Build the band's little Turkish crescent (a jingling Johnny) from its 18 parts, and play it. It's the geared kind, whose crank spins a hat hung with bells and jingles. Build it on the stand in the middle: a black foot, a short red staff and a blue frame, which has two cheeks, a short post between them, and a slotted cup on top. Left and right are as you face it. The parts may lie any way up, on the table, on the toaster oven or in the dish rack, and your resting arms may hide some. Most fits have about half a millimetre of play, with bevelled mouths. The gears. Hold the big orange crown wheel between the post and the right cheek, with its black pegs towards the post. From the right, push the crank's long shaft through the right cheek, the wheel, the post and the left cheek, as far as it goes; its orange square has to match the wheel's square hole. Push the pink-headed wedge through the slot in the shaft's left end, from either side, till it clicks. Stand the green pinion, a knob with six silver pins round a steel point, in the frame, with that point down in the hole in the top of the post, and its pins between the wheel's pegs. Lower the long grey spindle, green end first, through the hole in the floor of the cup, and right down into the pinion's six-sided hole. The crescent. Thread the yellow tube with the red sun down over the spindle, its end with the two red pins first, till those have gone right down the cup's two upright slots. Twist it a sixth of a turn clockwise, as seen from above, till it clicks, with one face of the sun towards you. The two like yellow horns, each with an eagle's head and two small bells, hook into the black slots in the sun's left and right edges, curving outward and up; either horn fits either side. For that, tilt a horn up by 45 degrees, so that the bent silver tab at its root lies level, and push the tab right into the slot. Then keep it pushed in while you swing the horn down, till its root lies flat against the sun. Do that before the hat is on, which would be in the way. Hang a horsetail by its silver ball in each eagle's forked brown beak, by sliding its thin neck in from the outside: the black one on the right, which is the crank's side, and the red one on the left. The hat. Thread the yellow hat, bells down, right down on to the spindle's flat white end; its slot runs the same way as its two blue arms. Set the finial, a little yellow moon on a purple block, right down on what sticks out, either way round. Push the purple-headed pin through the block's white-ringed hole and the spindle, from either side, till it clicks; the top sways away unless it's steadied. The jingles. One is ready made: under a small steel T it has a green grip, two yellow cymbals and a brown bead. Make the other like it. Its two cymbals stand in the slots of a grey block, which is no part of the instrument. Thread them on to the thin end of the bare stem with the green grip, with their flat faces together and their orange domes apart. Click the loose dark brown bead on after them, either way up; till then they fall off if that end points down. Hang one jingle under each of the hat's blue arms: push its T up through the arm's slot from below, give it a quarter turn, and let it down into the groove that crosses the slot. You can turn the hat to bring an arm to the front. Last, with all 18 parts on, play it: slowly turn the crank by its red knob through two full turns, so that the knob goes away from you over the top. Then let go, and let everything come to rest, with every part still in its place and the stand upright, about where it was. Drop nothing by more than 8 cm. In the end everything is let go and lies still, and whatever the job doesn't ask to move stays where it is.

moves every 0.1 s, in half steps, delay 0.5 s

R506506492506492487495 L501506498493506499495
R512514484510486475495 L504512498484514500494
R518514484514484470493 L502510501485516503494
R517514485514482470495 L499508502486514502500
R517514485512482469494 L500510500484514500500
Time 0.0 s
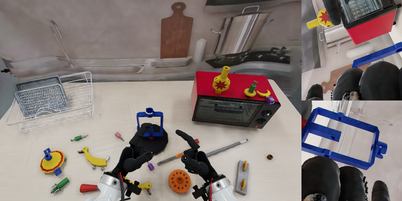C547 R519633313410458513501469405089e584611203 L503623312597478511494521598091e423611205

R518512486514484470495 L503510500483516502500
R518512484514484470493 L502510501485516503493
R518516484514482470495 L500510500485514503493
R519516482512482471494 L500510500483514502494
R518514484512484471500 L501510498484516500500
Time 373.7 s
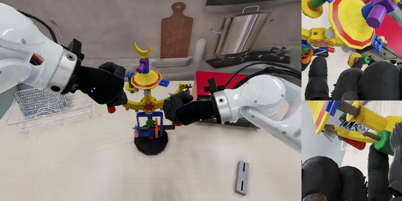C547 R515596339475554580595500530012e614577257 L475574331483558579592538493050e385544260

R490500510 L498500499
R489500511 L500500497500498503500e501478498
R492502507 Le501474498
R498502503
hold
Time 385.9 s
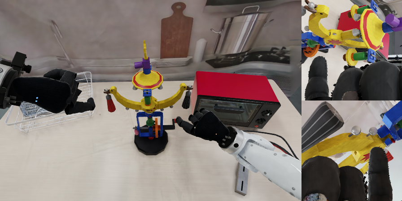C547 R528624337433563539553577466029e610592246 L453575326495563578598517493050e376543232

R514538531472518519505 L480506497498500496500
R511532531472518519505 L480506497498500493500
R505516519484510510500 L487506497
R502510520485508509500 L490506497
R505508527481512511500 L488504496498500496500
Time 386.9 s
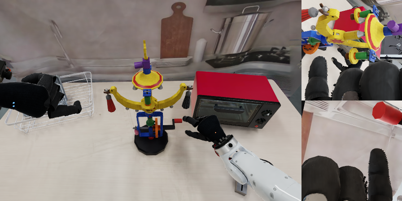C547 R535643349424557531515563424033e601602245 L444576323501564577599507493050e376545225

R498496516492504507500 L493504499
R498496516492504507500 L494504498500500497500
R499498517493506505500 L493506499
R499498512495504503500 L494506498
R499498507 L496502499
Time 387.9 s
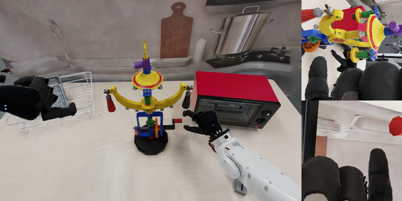C547 R535645356422555530502550413033e598604246 L441577323503565576600504492050e376545223

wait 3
R492510504
R482518506
R483516505
R486514504
R488512506
R486510504
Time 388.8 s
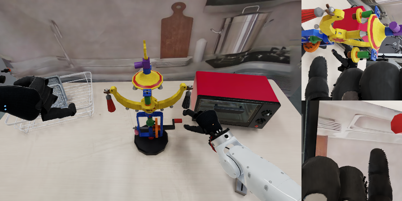C547 R535644356422555530502550414033e597604246 L441577322503565576600504492050e376545222

R492508501
R492508501
R490508503
R488508503
R489508504
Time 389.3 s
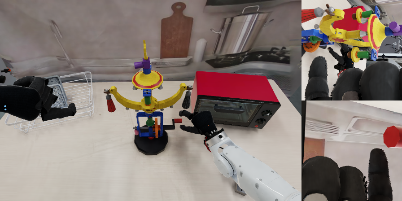C547 R531647358422554530501550413033e593606248 L441577322503565576600504492050e376545222

R493506502500500500465
R498504499500500500465
R500502497501500498489
R501502498501500498489
R500504497500500500489
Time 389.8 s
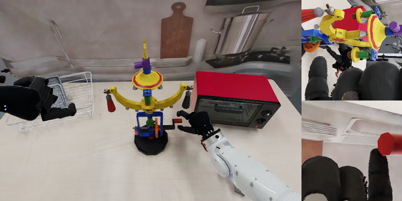C547 R529649359422554530501550413033e591607250 L441577322503565576600504492050e376545222

R500504497
hold
hold
hold
hold
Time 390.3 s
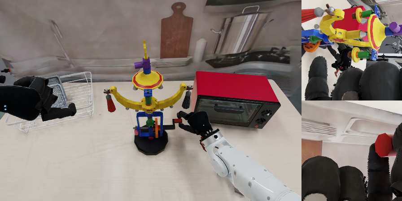C547 R529649359422554531501551414014e590607250 L441577322503565576600504492050e376545222

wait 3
R501510498
R500518497
R499524494
R501522493
R500518490
R501516488
R501514486
R500512484
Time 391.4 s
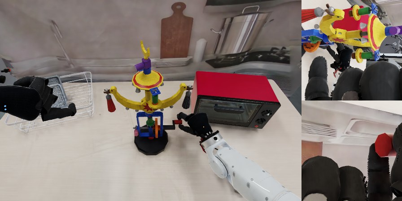C547 R529652359422554531501550414014e589608250 L441577322503565576600504492050e376545222

R501510483
R499508482
R501504480
R502504478
R502500478
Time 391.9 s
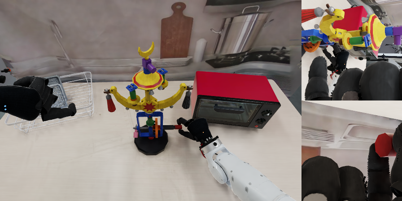C547 R529656355422554530501550414014e588609249 L441577322503565576600504492050e376545222

R502498478
R502494478
R501492480
R501490483
R502488484
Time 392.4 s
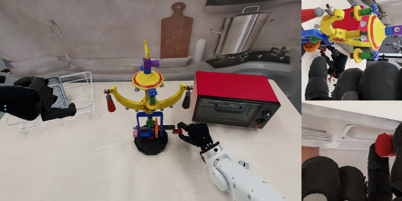C547 R529657350421554531501551414014e590609245 L441577322503565576600504492050e376545222

R501484486
R503482487
R500480490
R501480493
R501478496
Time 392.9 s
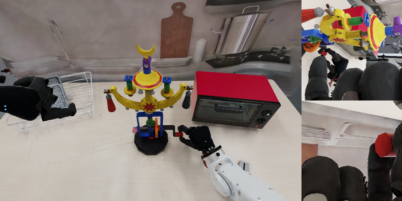C547 R529655345422554531501551414014e594608241 L441577322503565576600504492050e376545222

R501478498
R500476503
R501476506
R501474511
R502474514
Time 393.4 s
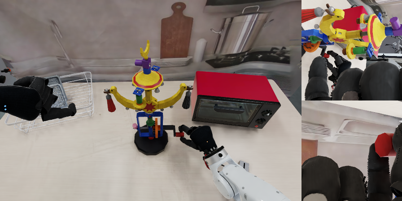C547 R529651343422554531501550414014e597606239 L441577322503565576600504492050e376545222

R501474518
R503472522
R503476525
R502476530
R501482531
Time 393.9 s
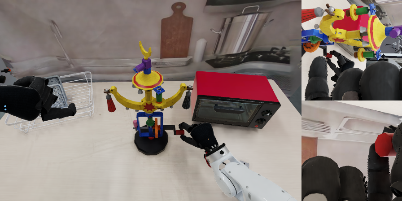C547 R529646343422555530501549413014e599604238 L441577322503565576600504492050e376545222

R502486530
R502494527
R502500527
R502504527
R503508525
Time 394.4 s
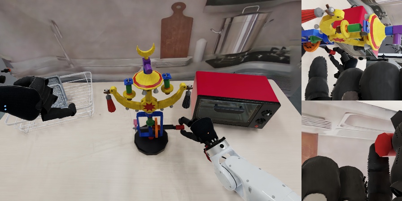C547 R529642348421554530501550414014e599604241 L441577322503565576600504492050e376545222

R503512522
R502514520
R502518517
R500520516
R501524511
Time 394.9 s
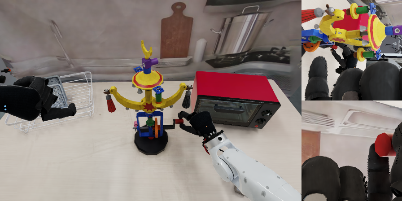C547 R528642353421553531501551414014e597605244 L441577322503565576600504492050e376545222

R501526508
R501520506
R502518501
R500518500
R500520500
